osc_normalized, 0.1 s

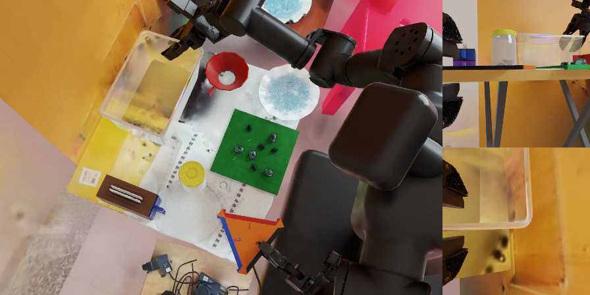R 634 -325 104, 65 12 -75, 0 -99 -16, 34. L 185 144 0, 93 -37 0, 0 0 -100, 31. Camera 252 300 1317, 10 -29 -95, -95 -32 0

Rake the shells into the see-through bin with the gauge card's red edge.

[0.002, 0.000, -0.003, 0.000, 0.000, 0.000, 1.00, 0.001, -0.001, 0.005, -0.003, -0.004, 0.002, 1.00]
